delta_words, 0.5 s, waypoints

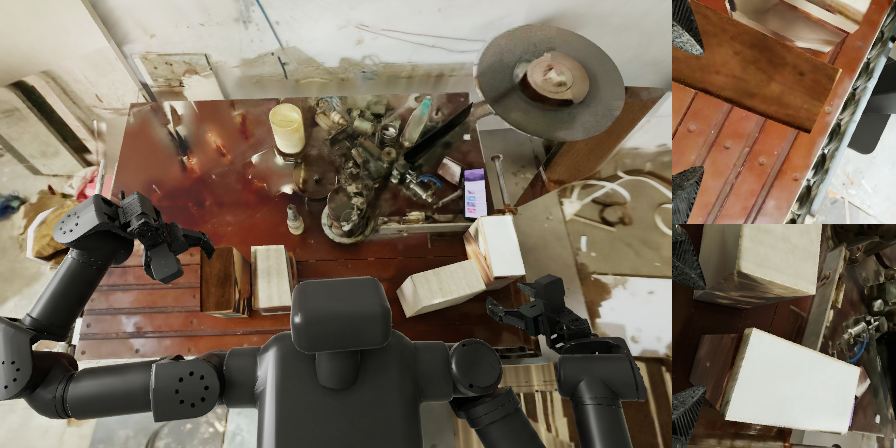R 422 1007 219, -24 76 60, 93 0 38, 84. L -372 941 256, 10 98 -19, -88 0 -48, 95. Camera 1156, -1 93 38, 100 1 0

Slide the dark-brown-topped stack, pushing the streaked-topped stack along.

R left 14 up 16 near 7 tipnear 1 ccw 8 close 1 L left 19 down 3 near 2 tipnear 5 ccw 12 tipright 3
